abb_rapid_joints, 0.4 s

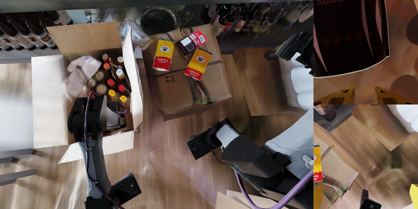R joints -71 70 90 -83 -3 -5, 89 -460 640, 20 -41 -89, -90 -43 -1, 93. L joints -23 159 62 15 -4 -93, 311 111 71, 16 1 -99, 93 -34 15, 17. Camera 97 -30 1026, 20 -10 -97, -49 -87 -1
T_ROB_R: MoveAbsJ [-71.3,70.1,90.3,-83.1,-3.3,-5.5], vmax, fine, tool0;
T_ROB_R: g_MoveTo 93.0;
T_ROB_L: MoveAbsJ [-22.6,159.1,62.3,15.3,-3.9,-92.5], vmax, fine, tool0;
T_ROB_L: g_MoveTo 17.1;

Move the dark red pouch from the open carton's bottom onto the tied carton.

T_ROB_L: MoveAbsJ [-12.8,149.5,59.0,3.7,1.7,-85.4], vmax, fine, tool0;
T_ROB_L: g_MoveTo 51.2;
